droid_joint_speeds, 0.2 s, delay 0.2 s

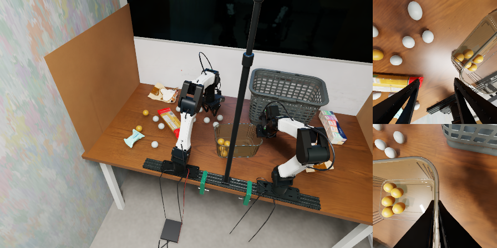R joints 20 71 41 -29 -5 7, 282 -136 122, 47 25 -85, 27 -95 -13, 7. L joints -13 109 98 -80 7 26, 343 154 172, -2 -11 -99, -61 -79 10, 60. Camera -691 41 1022, 71 18 -68, 25 -97 0

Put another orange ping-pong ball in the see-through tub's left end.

[-0.02, 0.00, 0.00, 0.00, -0.01, -0.02, 1.00, 0.23, 0.23, 0.18, 0.10, -0.10, -0.19, 0.39]
